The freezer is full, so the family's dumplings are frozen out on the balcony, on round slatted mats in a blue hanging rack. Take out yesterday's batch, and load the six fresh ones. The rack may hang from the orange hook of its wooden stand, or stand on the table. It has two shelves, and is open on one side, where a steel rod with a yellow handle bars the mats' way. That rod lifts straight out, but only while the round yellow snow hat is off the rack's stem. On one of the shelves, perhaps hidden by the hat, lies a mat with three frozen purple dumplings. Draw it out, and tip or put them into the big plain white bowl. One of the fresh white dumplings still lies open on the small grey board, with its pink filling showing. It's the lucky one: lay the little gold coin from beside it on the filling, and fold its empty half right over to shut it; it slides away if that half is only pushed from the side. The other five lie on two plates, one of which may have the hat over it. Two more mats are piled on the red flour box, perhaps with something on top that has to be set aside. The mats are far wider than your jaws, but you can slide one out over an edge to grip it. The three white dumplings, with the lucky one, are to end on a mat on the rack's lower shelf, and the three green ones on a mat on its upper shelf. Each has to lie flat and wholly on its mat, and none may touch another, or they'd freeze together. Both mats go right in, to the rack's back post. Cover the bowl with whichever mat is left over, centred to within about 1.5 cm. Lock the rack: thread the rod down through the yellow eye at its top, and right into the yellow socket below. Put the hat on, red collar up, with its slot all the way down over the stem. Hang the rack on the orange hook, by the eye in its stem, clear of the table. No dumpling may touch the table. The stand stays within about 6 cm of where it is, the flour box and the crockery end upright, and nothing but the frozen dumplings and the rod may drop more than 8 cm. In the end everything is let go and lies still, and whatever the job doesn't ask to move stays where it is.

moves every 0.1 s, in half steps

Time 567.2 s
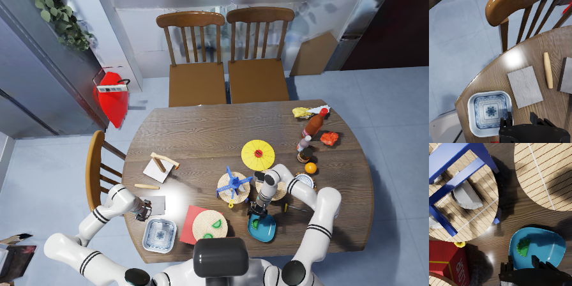C566 R541809292486593467597507478042e587711287 L420788295501600500528499596042e384709257

R508508499495508497500
R511510501494510496500
R513510500494510496500
R509508501495510497500
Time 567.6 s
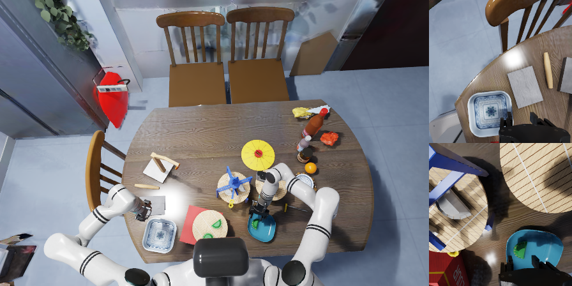C566 R543811293486592465596503471042e586712287 L420788295501600500528499596042e384709257

R511508501495510497500
R511508501494510496500
R506506500495506497500
hold
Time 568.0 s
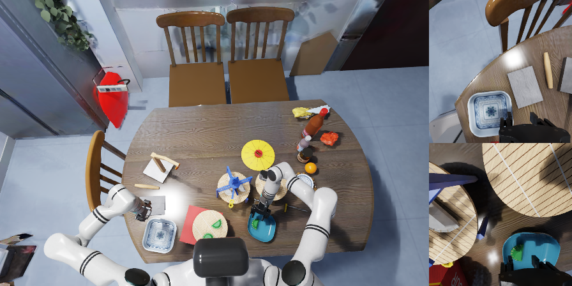C566 R545812293486592463594500465042e586714287 L420788295501600500528499596042e384709257

hold
hold
hold
R495518491500502500500
R493536483500504500500
